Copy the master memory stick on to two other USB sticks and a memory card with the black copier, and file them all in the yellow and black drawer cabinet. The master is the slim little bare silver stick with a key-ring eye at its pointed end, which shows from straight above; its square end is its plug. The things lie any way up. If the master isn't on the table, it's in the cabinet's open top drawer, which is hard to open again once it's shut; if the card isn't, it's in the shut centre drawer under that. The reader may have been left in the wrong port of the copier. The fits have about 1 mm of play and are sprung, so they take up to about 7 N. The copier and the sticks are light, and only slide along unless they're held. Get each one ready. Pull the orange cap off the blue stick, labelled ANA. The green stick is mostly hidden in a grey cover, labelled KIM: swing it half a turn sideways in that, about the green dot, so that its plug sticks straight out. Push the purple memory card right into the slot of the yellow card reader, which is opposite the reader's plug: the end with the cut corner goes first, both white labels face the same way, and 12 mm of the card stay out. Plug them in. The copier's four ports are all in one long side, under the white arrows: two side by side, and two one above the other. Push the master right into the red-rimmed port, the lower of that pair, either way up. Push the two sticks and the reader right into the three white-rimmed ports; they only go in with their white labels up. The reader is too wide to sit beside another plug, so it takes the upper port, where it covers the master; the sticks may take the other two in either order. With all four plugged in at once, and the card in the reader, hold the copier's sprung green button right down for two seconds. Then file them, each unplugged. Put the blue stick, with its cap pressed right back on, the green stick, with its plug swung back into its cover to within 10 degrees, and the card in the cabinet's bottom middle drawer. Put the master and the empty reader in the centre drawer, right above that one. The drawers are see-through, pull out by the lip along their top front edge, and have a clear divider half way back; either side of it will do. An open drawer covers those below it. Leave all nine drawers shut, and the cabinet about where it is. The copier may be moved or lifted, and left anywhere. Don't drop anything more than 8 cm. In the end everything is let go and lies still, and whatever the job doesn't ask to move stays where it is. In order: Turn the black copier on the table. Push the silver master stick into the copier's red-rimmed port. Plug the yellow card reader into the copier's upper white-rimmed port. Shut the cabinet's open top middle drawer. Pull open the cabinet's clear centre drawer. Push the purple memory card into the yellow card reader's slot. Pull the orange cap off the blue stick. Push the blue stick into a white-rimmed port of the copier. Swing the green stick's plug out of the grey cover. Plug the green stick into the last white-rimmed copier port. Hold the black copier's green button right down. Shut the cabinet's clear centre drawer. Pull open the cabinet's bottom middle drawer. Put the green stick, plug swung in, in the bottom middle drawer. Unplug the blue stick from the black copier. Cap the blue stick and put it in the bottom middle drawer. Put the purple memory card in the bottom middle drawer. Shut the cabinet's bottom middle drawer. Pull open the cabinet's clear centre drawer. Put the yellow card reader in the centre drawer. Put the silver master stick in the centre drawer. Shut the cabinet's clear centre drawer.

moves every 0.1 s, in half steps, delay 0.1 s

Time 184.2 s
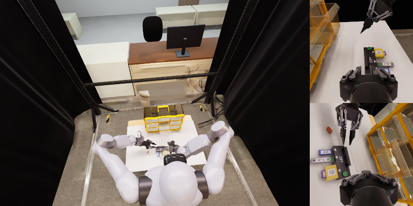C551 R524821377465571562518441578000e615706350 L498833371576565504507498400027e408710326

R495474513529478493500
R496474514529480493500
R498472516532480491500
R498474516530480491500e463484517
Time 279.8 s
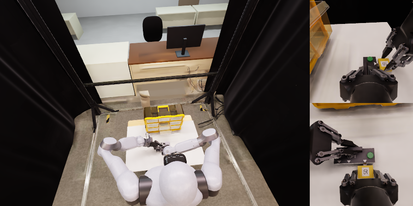C551 R521844354497597526600502504048e606735349 L517838371576564504507498400013e411724326

R500456470
R498464484
R497486492
R502498494
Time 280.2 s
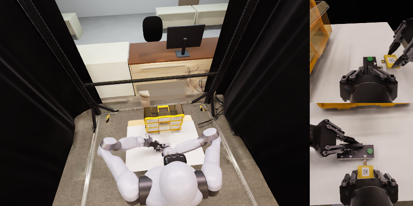C551 R521838350497597526600502505048e606733349 L517838371576564504507498400013e411724326

R500498494
R500498494
R500498496
hold
hold
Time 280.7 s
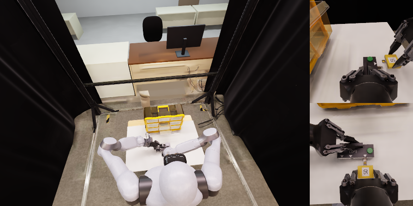C551 R521838350496597525600502505048e607732350 L517838371576564504507498400013e411724326

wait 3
R502460522
R501422546
R493400564
R493400560502498501490
R495400559
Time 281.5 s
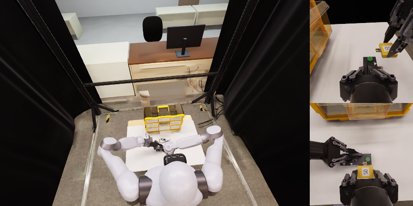C551 R521824357497597524600502505048e610724350 L517838371576564504507498400013e411724326

R494400560
R495402563
R496406568504498502490
R497418575
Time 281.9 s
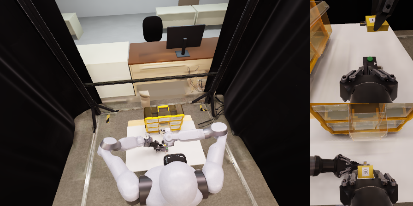C551 R520802370496597524600502508048e612713351 L517838371576564504507498400013e411724326

R497428579
R499452582
R499470580500500500490
R498482566
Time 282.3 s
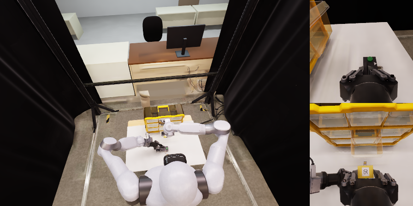C551 R520792384496597524600502509048e612707351 L517838371576564504507498400013e411724326

R499488571
R497496575e484512508
R499500580501500498490e481516509
R500502548
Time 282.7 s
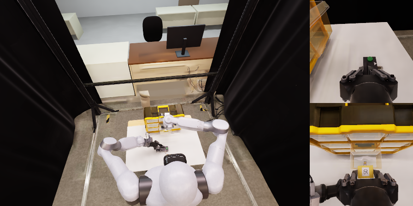C551 R520790398496597525600501510048e609707352 L517838371576564504507498400013e411724326

R500522530496502500490
R499542530491500501490
R502562522487500499490
R503570508486502496490
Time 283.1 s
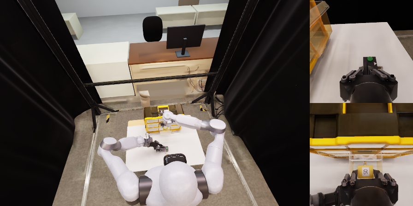C551 R520796404496598520599502510048e606710354 L517838371576564504507498400013e411724326

R504548500490502498490
R501540498492500499490
R500540500492500499490
R501546498490500498490
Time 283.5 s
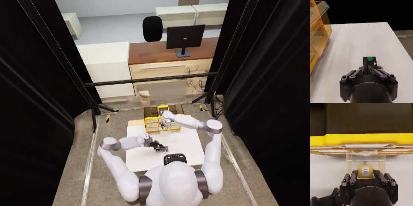C551 R520804404497599514600501510048e603714355 L517838371576564504507498400013e411724326

R502534501492502499490
R502526501e491524501
R500524500496500500490e494524500
R498522499
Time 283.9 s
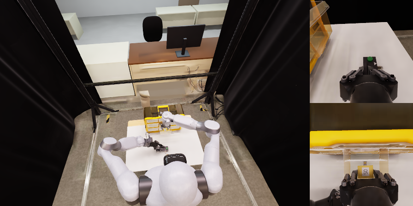C551 R520810403498600510600501509048e601717355 L517838371576564504507498400013e411724326

R499518502
R500514500498500499490
R500516500
R500518500
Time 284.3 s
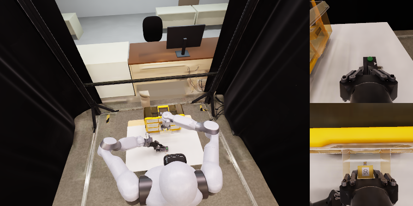C551 R520812403498600508600501509048e600719355 L517838371576564504507498400013e411724326

R501518498
R502512501
R500506500
R500504500
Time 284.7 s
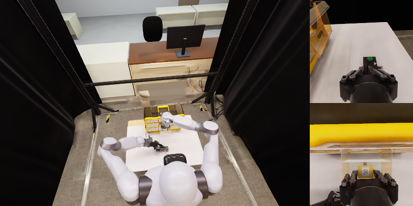C551 R520814403498600508600501509048e600720355 L517838371576564504507498400013e411724326

R500504500
R500504500
hold
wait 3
R500500500500500500514
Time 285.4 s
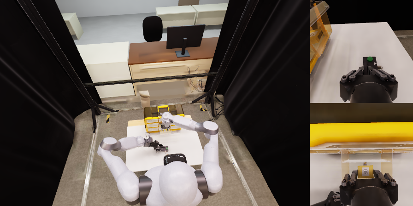C551 R520815403498600508600501509048e600720355 L517838371576564504507498400013e411724326

R500500500500500500509
R500498500500500500506
hold
R500458500506500500500
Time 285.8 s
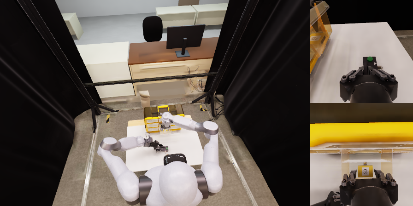C551 R520815403498600508600501509056e601719355 L517838371576564504507498400013e411724326

R500420500513500501500
R495394502520500504500
R494396500524498504500
R497424471518498503489
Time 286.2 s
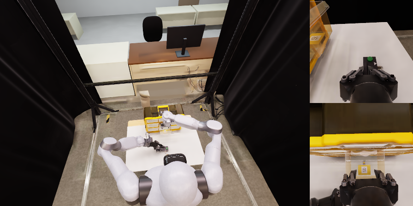C551 R520798404498598520600501508056e605714354 L517838371576564504507498400013e411724326

R496452442510498502489
R497476449504498500492
R496492446502498501482
R501502435499502502483
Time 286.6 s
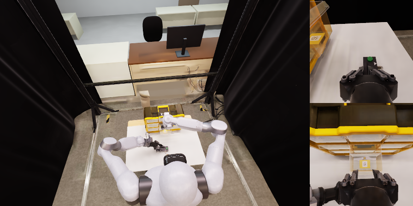C551 R520792396497597525600501509043e609711352 L517838371576564504507498400013e411724326

R501508425500500500488
R499524428498500499491
R502540434498500499494
R504542443
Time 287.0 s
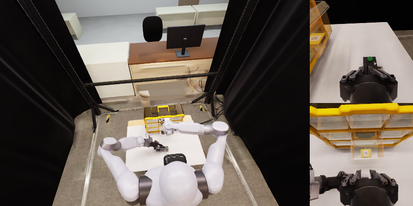C551 R520796382497597525600501507024e612713351 L517838371576564504507498400013e411724326

R501550451
R501558457
R503566456
R501540470
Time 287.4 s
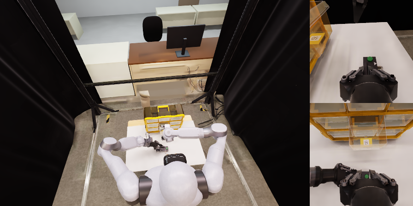C551 R520807373497597525600501507024e612718350 L517838371576564504507498400013e411724326

R501540472
R499552471e493512501
R502570460e490520502
R503546473
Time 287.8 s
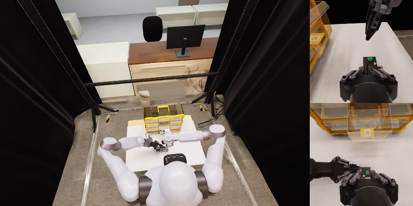C551 R520816369497597525600501507024e611722350 L517838371576564504507498400013e411724326

R501546472
R499554471
R503566462498502499500
R504546476
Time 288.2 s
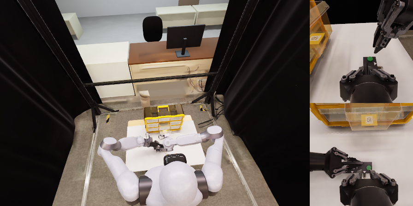C551 R520826363497597525600501507024e609727350 L517838371576564504507498400013e411724326

R502538479
R500534485e490506502
R501534481e490506502
R503526488
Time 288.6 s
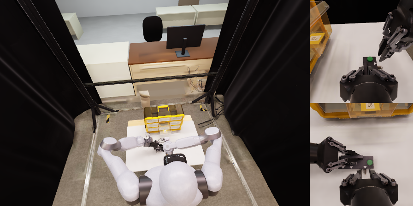C551 R520835359497597524600501507024e608731350 L517838371576564504507498400013e411724326

R504522491
R502518490
R501514492
R500514494
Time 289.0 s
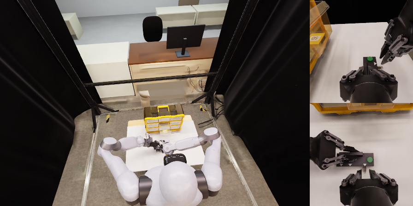C551 R521838357497597524600501506024e607732350 L517838371576564504507498400013e411724326

R500514494
R500514494
R500510496
R501504498
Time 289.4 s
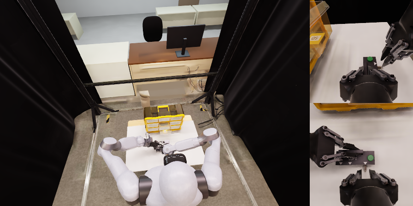C551 R521841356497597524600501507024e606734349 L517838371576564504507498400013e411724326

hold
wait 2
R500512504
R500520506500502500500
R502522505
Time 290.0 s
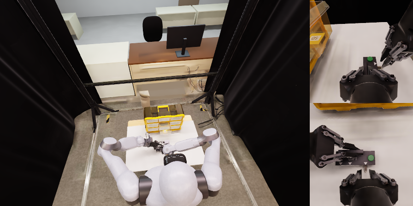C551 R520843357497597524600501506024e606735349 L517838371576564504507498400013e411724326

R500518504
R501512503
R500512500500502500495
R499514502500500500495
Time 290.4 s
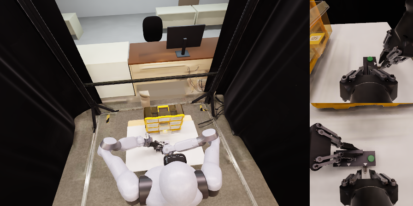C551 R520845357498597524600501505023e605736349 L517838371576564504507498400013e411724326

R501516503
R501512503
R502506501500500500488
R500502500500500500488
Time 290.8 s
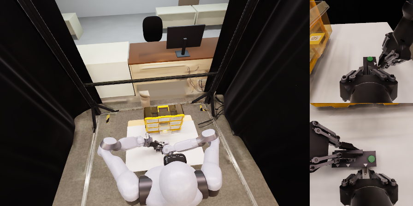C551 R520847358497597524600501505017e605737349 L517838371576564504507498400013e411724326

R500502500500500500493
hold
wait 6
R503500488
R503500477
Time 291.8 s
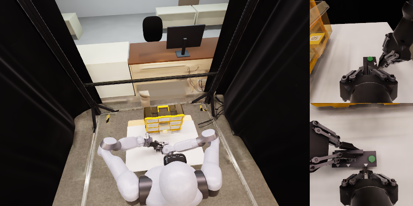C551 R520848358497597525600502505010e605737349 L517838371576564504507498400013e411724326

R502500468
R503500462
R501478466
R500454474
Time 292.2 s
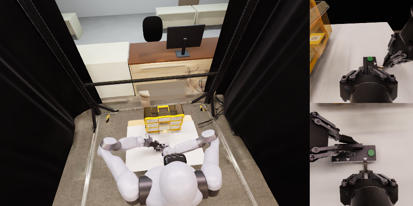C551 R521847352498597524600501505010e605738348 L517838371576564504507498400013e411724326

R496462488
R497482497
R501494498
R500496500
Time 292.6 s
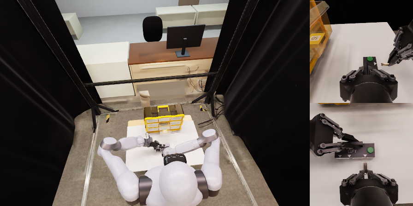C551 R521843350497597525600501505010e606736349 L517838371576564504507498400013e411724326

R500496500
R500496500
R498496499
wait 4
R501472513 L500500500500500500514
R501446529 L500500500500500500514
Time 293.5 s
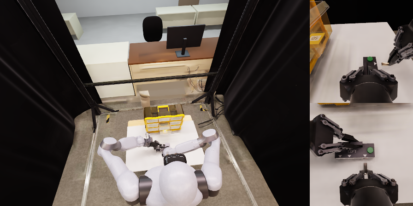C551 R521841350498597524600501505010e606735349 L517839370576565504507498400014e411724326

R500432541 L502496501500500500512
R501460524 L502496501
R502460522 L502496501
R503448525 L503496499
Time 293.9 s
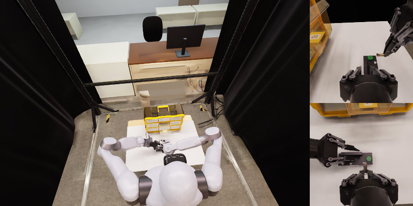C551 R521831356497597524600501505010e609729350 L517839370576565504507498400026e411724326

R500432541 L502494501
R500460526 L502496501
R501460524e507464505 L484482502
R502448527e507456503 L466470499
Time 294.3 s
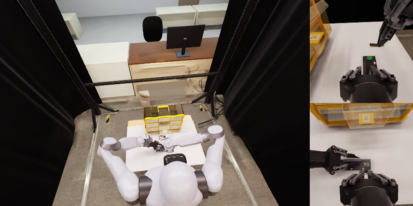C551 R521822361497597524600501505010e611723350 L516838370576565504507498400026e410723326

R502432542502498501500 L457464499500498500500
R502460527 L477478497
R502460527 L476484490499492502500
R504448528 L463482480498484504500
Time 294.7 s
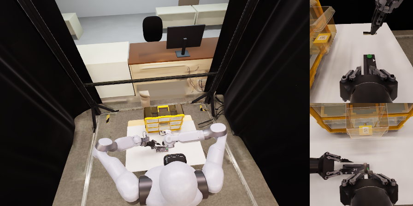C551 R522812366497597524600502506010e612716351 L510833370576565505509498400026e405719321

R503432545 L453480478498480506500
R503438549 L456482475498480506512
R503444555502500501500 L455484473498478506512e454490433
R505452552 L458490472498480504509e460496436
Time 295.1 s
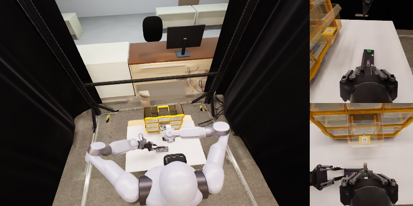C551 R522798374497597524600502507010e614710350 L498830365570570516525497403035e396715310

R506462559 L461488473498480504511
R507468568501500498500 L457488473498478506510
R506474563 L458490476498480506507
R504484564502500501500e497504501 L462490476498482504506
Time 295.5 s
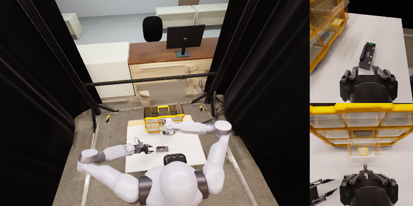C551 R523792386497597524600501508010e614707350 L488829361564573525540497408046e389713298

R505494571e495512502 L460488477498480504500
R507500577 L456490475498478506500
R506514574498500499500 L478492484498488504500
R508526570494500500500 L499494493e494504482
